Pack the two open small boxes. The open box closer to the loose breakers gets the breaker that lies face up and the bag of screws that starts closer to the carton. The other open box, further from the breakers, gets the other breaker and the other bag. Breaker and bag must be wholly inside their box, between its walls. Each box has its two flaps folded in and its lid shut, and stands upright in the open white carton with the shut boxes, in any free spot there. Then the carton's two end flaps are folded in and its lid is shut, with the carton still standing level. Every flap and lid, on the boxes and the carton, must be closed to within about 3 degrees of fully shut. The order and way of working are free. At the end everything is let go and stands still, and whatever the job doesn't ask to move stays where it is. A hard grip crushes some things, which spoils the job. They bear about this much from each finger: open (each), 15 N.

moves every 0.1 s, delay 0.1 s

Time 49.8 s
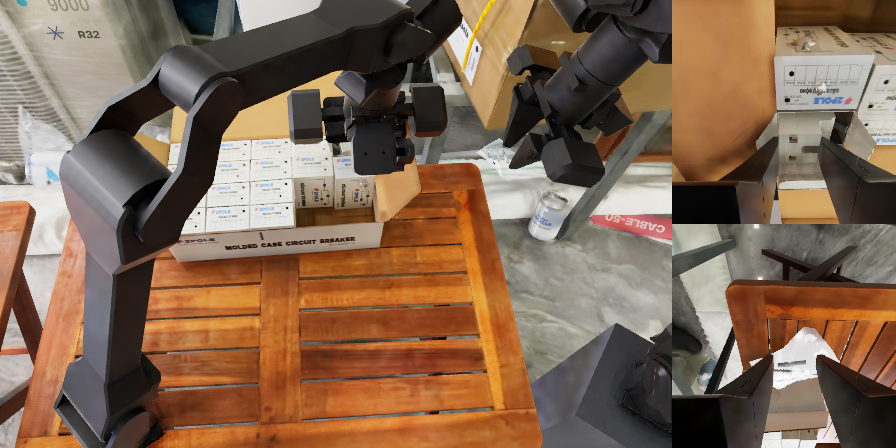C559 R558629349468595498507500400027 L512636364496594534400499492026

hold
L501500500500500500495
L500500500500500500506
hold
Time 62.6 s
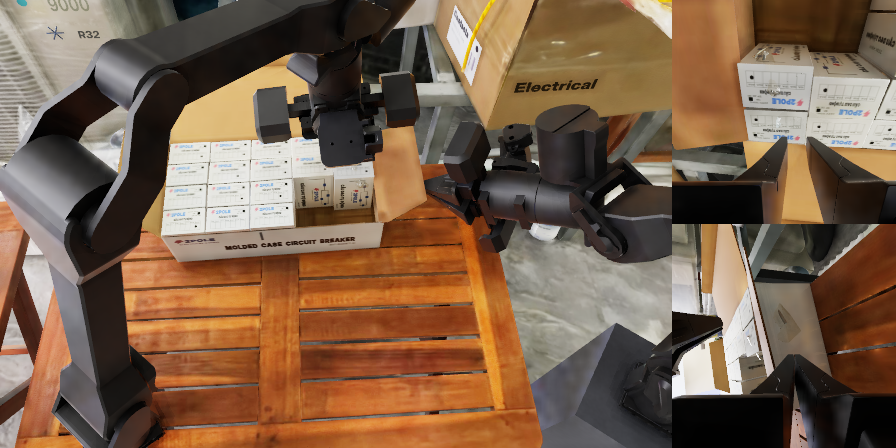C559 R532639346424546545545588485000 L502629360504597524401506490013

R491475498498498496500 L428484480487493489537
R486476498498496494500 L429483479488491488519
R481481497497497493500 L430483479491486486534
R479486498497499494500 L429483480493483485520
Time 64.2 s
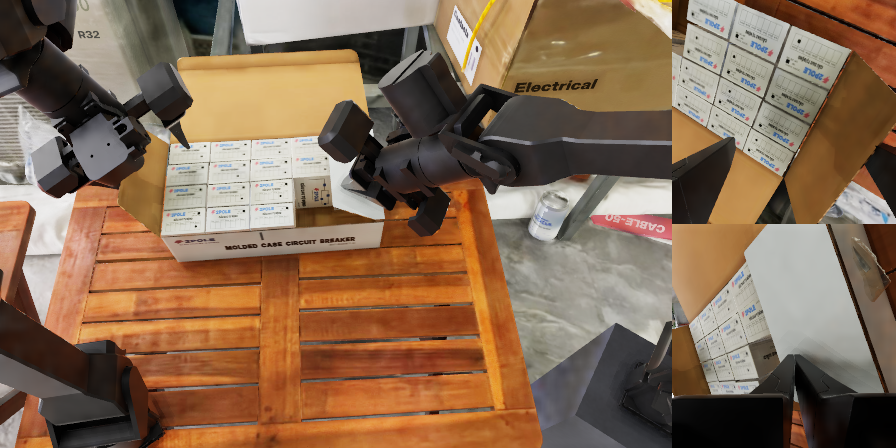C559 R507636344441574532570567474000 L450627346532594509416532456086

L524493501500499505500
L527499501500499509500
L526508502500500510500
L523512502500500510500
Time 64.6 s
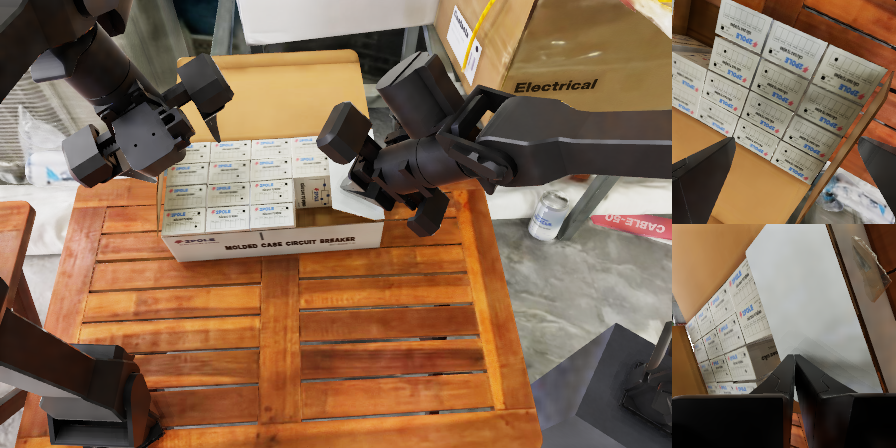C559 R507636344441574532570567475000 L460625347524597509414525455086

L519518501499500510500
L516519501499499510500
L511518501499499508500
L507516501500499506500
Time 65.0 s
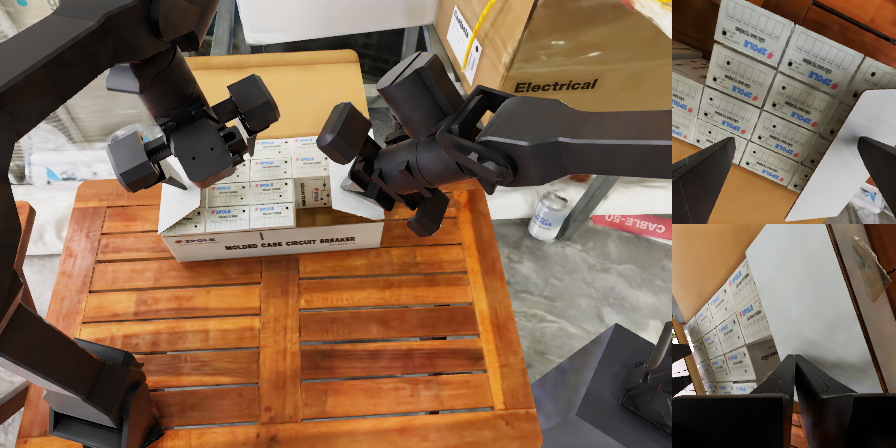C559 R507636344441574532570567475000 L467632347510599508411512455086

L504511501
L502507500
L501503500
hold
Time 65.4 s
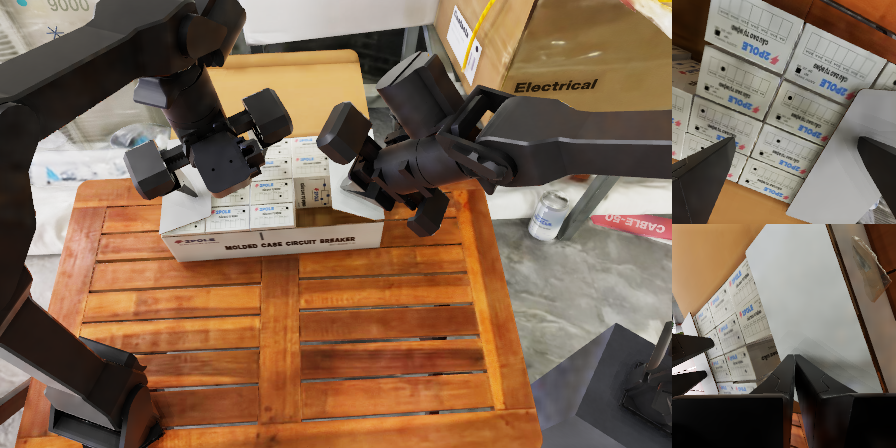C559 R507636344441574532570567475000 L469636348506599509411509455086

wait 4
R507486505502499501500 L497483494501499500500
R515472511503497501500 L494466487501497499500
R525478533510493503500 L485463471506492498500
R532492552517490505500 L478471457509488497500
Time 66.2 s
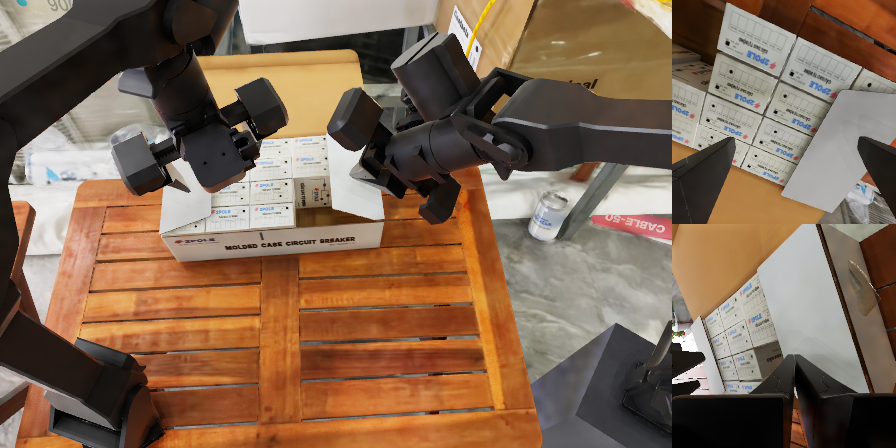C559 R511631348440573533570568479000 L467628344506599511413511453086

R528505561520491506500 L476477450509486497500
R519508561521493506500 L475476449509486497500
R506513561520499506500 L475475449509485496500
R498516562519503507500 L475476449509484496500
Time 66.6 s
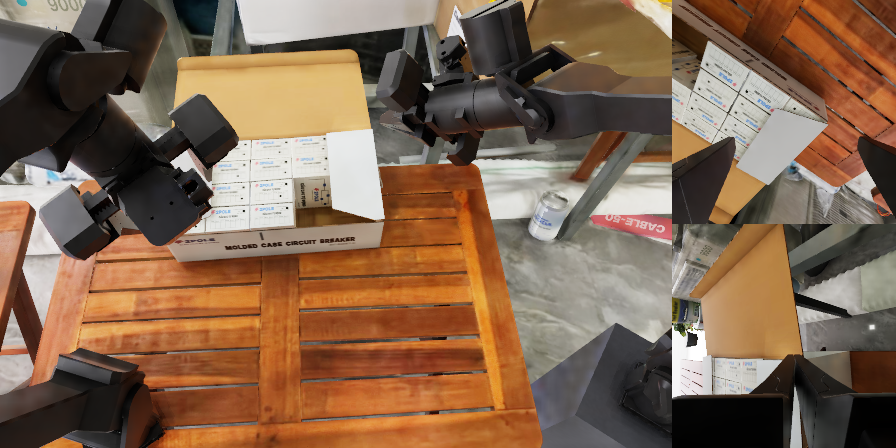C559 R520634371431558543566575505000 L457617325507597525424521439086

R491517558517504507500 L485486469506490498500
R489516554517503507500 L495495489502497499500
R481508530510501509500
R474501509502500511500
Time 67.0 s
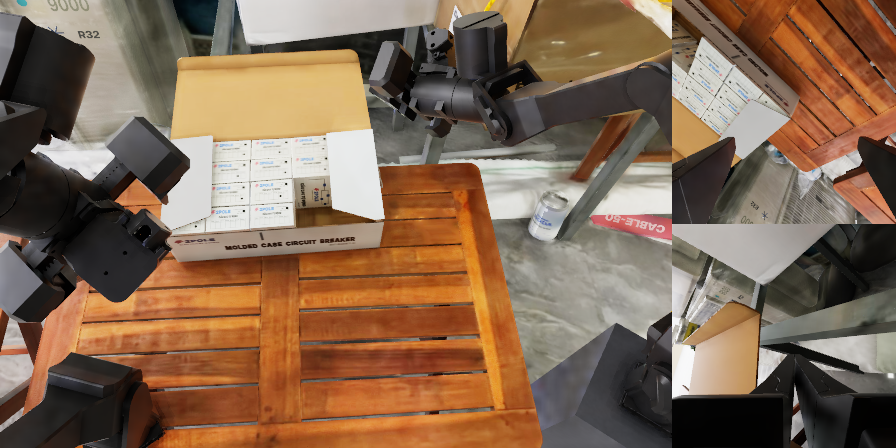C559 R517642393428540557559578520000 L452611314507594533432529433086

R481497500499499508500
R494497501500500503500
R501476500497503507500
R501455497492505514500
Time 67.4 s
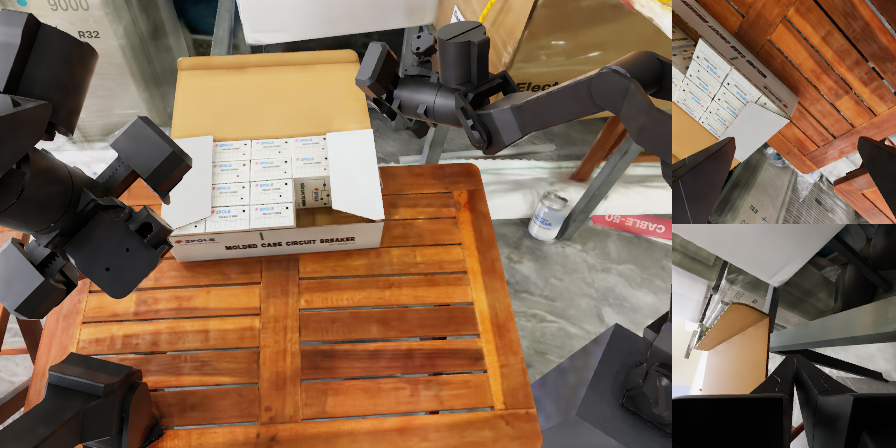C559 R512642394425534557552583519000 L452612314507595531432527432086

R500448489488504515500
R500451483487503512500
R501458473485501508500
R502461467484501506500
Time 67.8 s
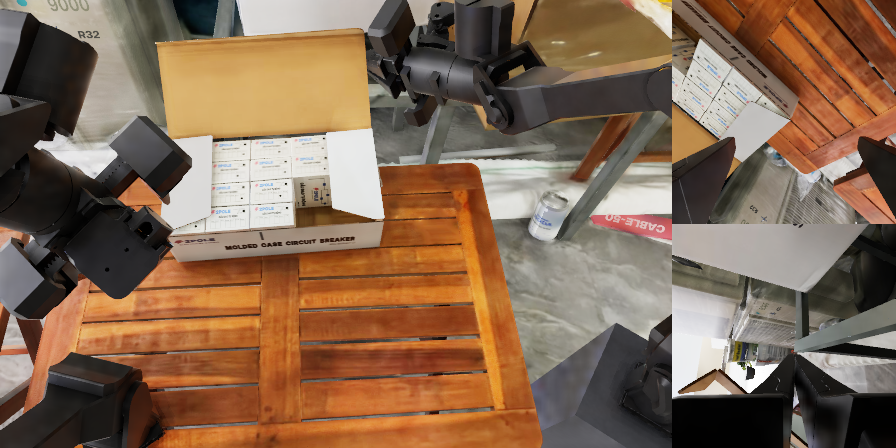C559 R512624389423531557538593501000 L452612314507595532432527432086

R503469459488499501500
R503476455493497497500
R503487450495493493500
R503496448494491490500
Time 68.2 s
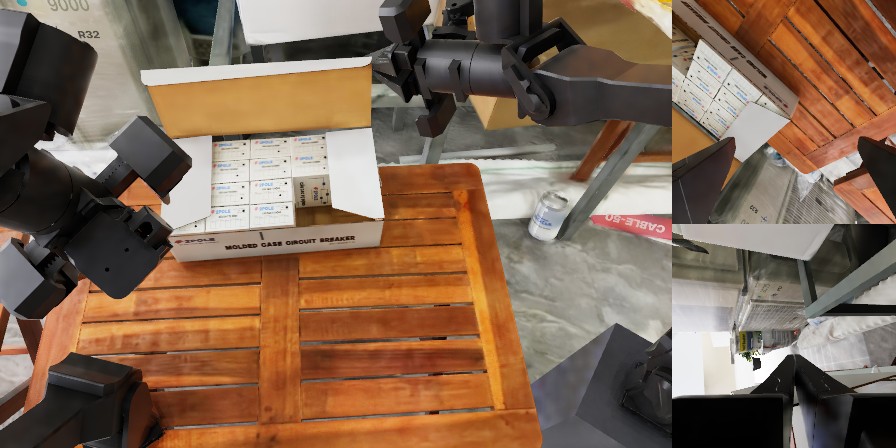C559 R513613373423539550538592487000 L452612314507595532432527432086

R502509449493488486500
R501517451493486484500
R499526458493485482500
R498532464494485482500
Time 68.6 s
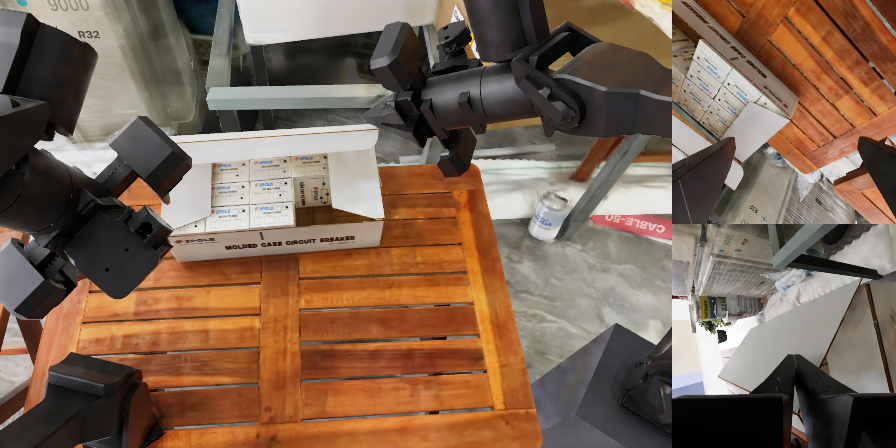C559 R513618353425559531558580487000 L452612314507595532432527432086

R496536474495488483500
R496540481496491484500
R497529490499496491500
R498516496
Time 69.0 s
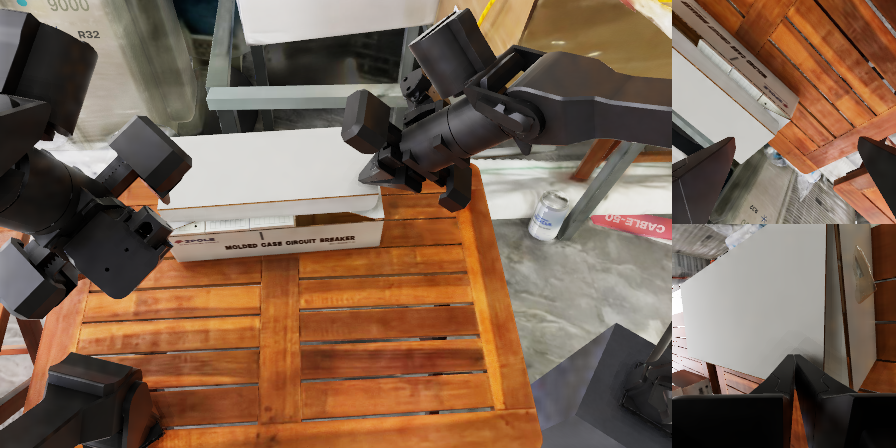C559 R512632342437576515576564492000 L452612314507595532432527432086

R499505500
hold
hold
hold
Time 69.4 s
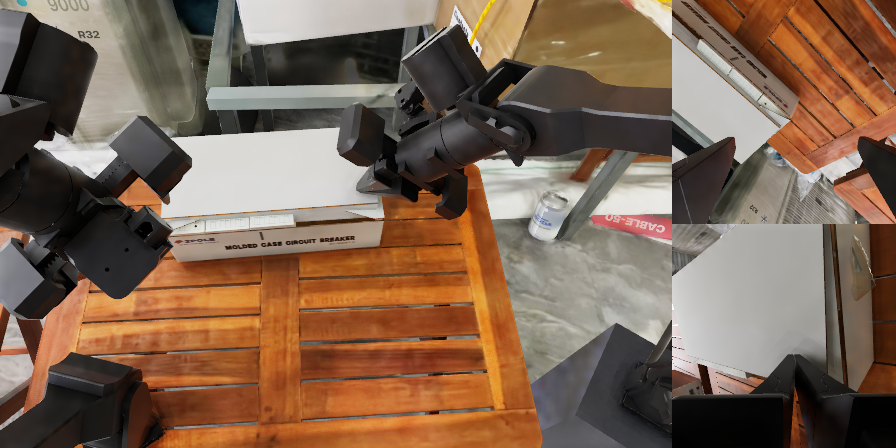C559 R512634342437576516576564493000 L452612314507595532432527432086

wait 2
R507483498500500500514
R515466496501501499506
R531465492504501495516
R544474489507502490507
R553480487507503488528
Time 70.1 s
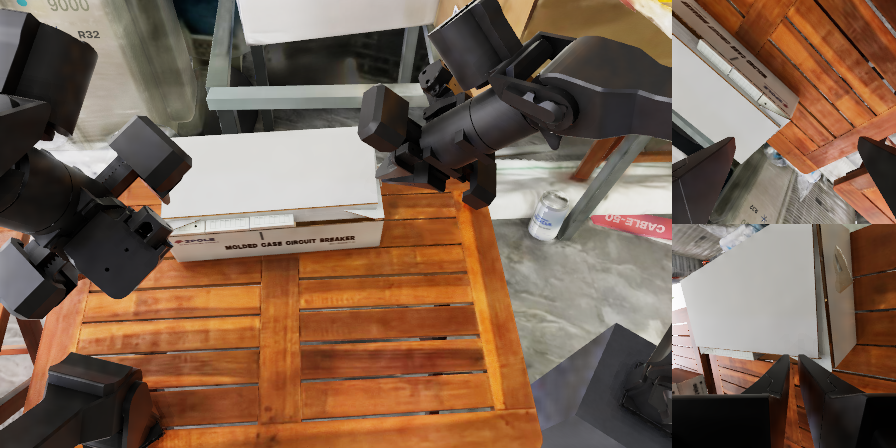C559 R520624339442579518580560493013 L452612314507595532432527432086

R555481487507503487513
R555480486507502487524
R554481485506502487513
R533486492504502492508
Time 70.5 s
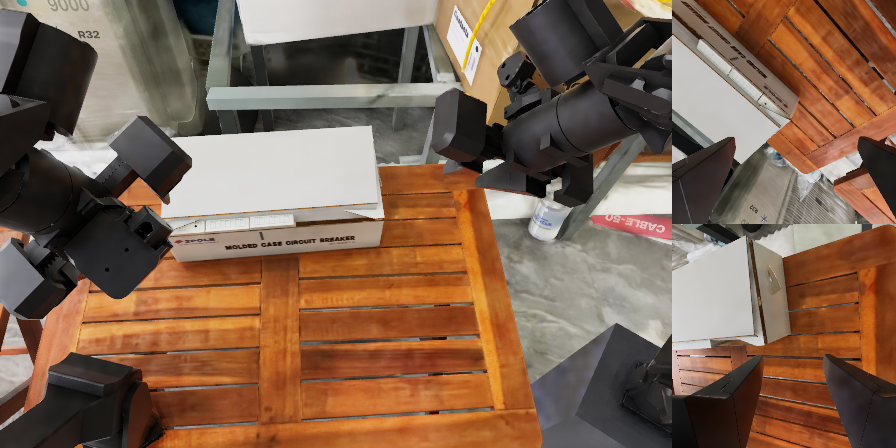C559 R542617334458586528589545495047 L452612314507595532432527432086

R511494497
hold
hold
hold
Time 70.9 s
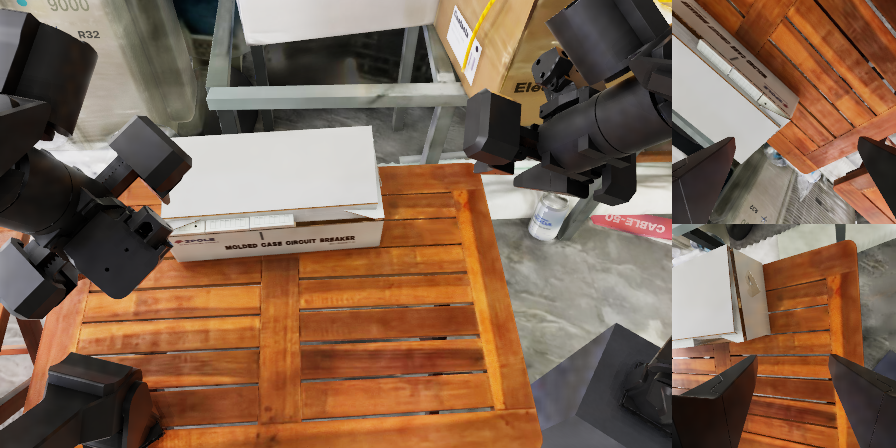C559 R548614332463588530591540496049 L452612314507595532432527432086

hold
hold
hold
hold
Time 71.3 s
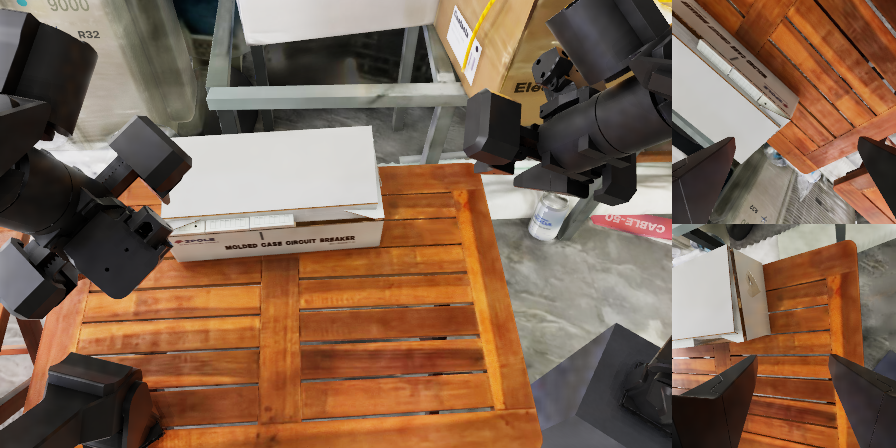C559 R548614332463588530591540496049 L452612314507595532432527432086

hold
hold
hold
hold
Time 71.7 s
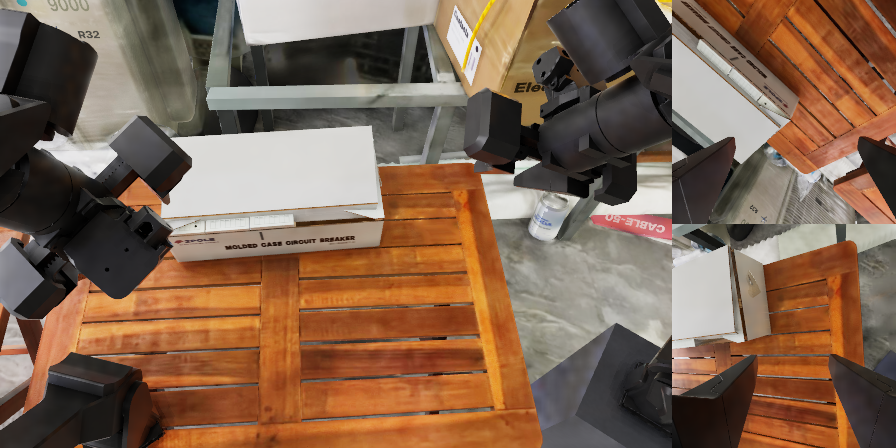C559 R548614332463588530591540496049 L452612314507595532432527432086

hold
hold
hold
hold
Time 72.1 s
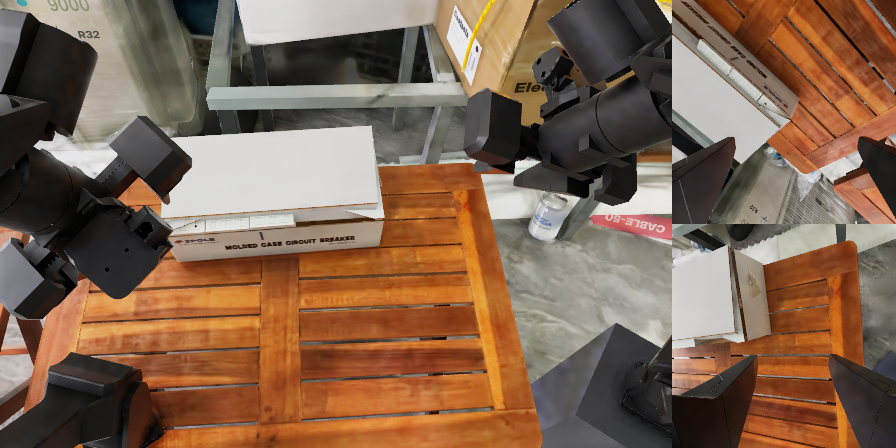C559 R548614332463588530591540496049 L452612314507595532432527432086

done
